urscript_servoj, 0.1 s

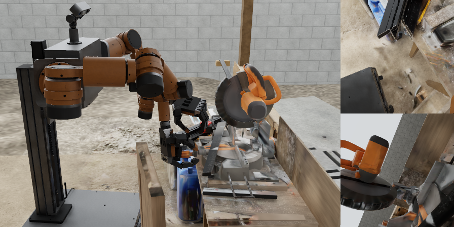R joints -1 82 139 58 -77 60 -128, 510 -250 159, 99 10 -5, 8 -32 94, 51, tips -93 -75 148, -104 -126 153, -81 -145 152, -37 -90 43, -19 -109 35. L joints -116 -91 -37 82 -121 64 -71, 486 93 129, 0 0 -100, 94 35 0, 57, tips -95 73 150, -108 131 154, -84 150 152, -36 90 43, -19 109 35. Camera 553 -1776 902, -9 93 -34, 99 10 0
servoj([-0.0246, 1.4356, 2.4184, 1.0209, -1.3415, 1.0434, -2.2326]) # right
rq_move(168) # right
set_thumb([-0.093, -0.075, 0.148]) # right
set_index([-0.104, -0.126, 0.153]) # right
set_middle([-0.081, -0.145, 0.152]) # right
set_ring([-0.037, -0.090, 0.043]) # right
set_little([-0.019, -0.109, 0.035]) # right
servoj([-2.0327, -1.5846, -0.6464, 1.4238, -2.1203, 1.1091, -1.2305]) # left
rq_move(159) # left
set_thumb([-0.095, 0.073, 0.150]) # left
set_index([-0.108, 0.131, 0.154]) # left
set_middle([-0.084, 0.150, 0.152]) # left
set_ring([-0.036, 0.090, 0.043]) # left
set_little([-0.019, 0.109, 0.035]) # left

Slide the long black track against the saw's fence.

rq_move(170) # right
set_thumb([-0.093, -0.076, 0.147]) # right
set_middle([-0.081, -0.146, 0.152]) # right
servoj([-2.0389, -1.5942, -0.6467, 1.3940, -2.1109, 1.0992, -1.2478]) # left
rq_move(161) # left
set_thumb([-0.094, 0.072, 0.150]) # left
set_index([-0.107, 0.131, 0.154]) # left
set_middle([-0.084, 0.149, 0.152]) # left
set_ring([-0.037, 0.091, 0.043]) # left
